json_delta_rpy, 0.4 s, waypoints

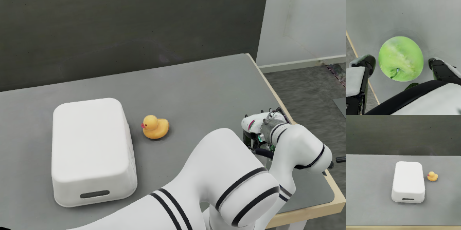R 293 -178 45, -13 7 -99, 96 -23 -14, 90, tips 28 10 155, 25 128 165, 3 66 88, -17 69 82, -37 70 77. Camera -287 144 861, 69 -15 -71, -21 -98 0

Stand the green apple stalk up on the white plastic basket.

{"arm": {"position": {"x": -1.1, "y": 1.5, "z": -11.6}, "rotation": {"roll": 0.2, "pitch": 0.0, "yaw": -0.1}, "grip": 0.60, "thumb": {"thumb_x": -1.9, "thumb_y": 10.1, "thumb_z": 1.7}, "index": {"index_x": -1.8, "index_y": -8.1, "index_z": 0.7}}}
